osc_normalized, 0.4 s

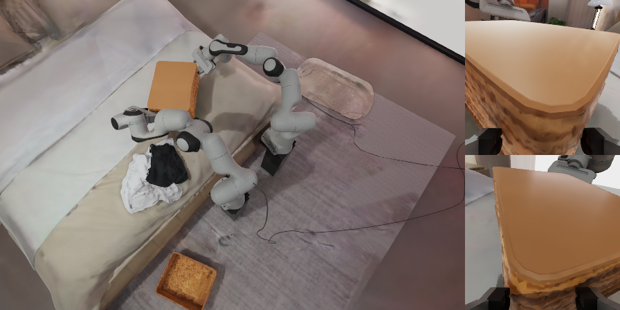R -748 -219 660, -13 77 -63, 95 28 14, 53. L -780 225 637, -21 -82 -53, -97 23 4, 64. Camera 184 -469 2010, -24 26 -94, 74 67 0

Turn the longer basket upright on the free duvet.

[0.131, 0.012, 0.233, 0.054, -0.272, 0.015, -0.28, 0.129, 0.008, 0.221, -0.026, -0.263, -0.002, -0.58]
